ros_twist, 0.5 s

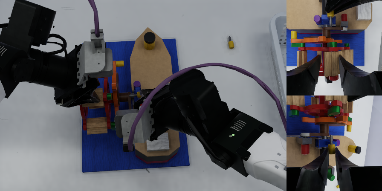R 282 2 156, 39 75 -54, 72 12 69, 12. L 284 97 179, 7 -76 -64, -100 -9 0, 33. Camera 4 4 860, 37 0 -93, 2 -100 1

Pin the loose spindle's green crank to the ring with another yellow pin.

right_twist: {linear: {x: 0.001, y: 0.001, z: 0.001}, angular: {x: -0.01, y: 0.01, z: 0.00}}
right_gripper: {position: 0.000}
left_twist: {linear: {x: -0.010, y: 0.001, z: 0.002}, angular: {x: 0.01, y: 0.00, z: 0.00}}
left_gripper: {position: 0.014}
